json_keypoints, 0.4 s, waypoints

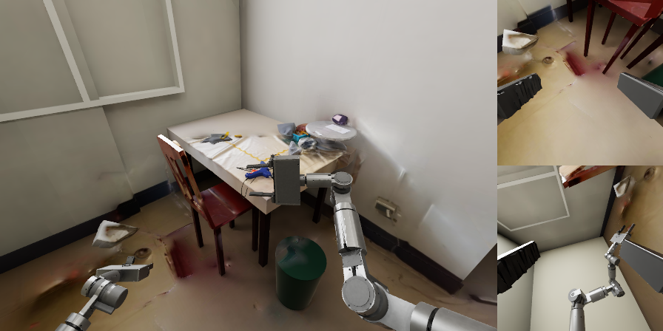R 673 -12 294, 19 97 -13, -23 -9 -97, 96. L 646 491 -156, 70 -2 -71, -1 -100 2, 96. Base. Camera 53 0 733, 85 0 -52, 0 -100 0
{"right": {"points": [650.1, -129.0, 309.5, 686.5, -7.2, 349.8, 659.6, -17.3, 237.4]}, "left": {"points": [561.9, 493.4, -70.7, 645.3, 432.9, -155.2, 646.4, 548.9, -157.5]}, "base": [0.0, 0.0, 0.000]}

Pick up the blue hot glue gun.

{"right": {"points": [650.2, -129.0, 309.5, 686.6, -7.4, 349.5, 659.6, -17.3, 237.8]}, "left": {"points": [616.9, 342.0, -27.5, 687.0, 275.1, -119.1, 679.6, 389.7, -135.1]}}
